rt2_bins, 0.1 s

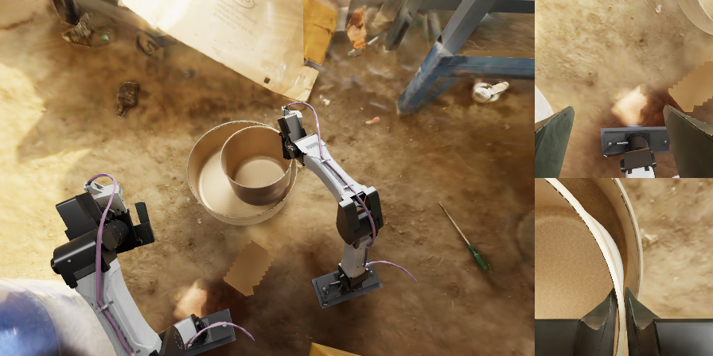R 475 -212 211, 58 -13 -81, -18 -98 2, 7. L 272 305 387, 48 -1 -88, -1 -100 0, 87. Camera 15 24 1114, 39 -12 -91, -30 -95 0

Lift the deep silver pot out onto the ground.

0 131 129 145 131 121 128 255 128 128 128 128 128 128 0
